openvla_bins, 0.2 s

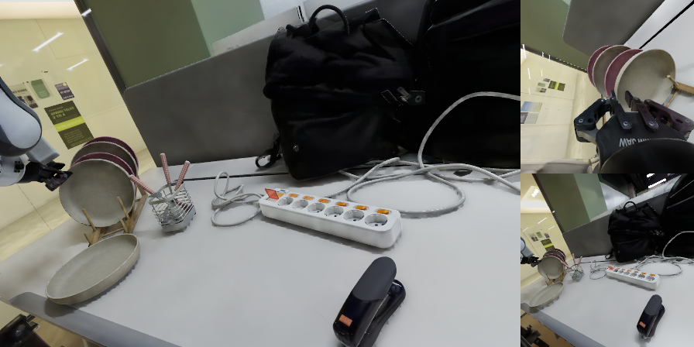R -560 -8 776, 4 4 100, 70 71 -6, 29. Camera 356, -29 -88 -38

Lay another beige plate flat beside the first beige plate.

128 128 145 129 128 128 83
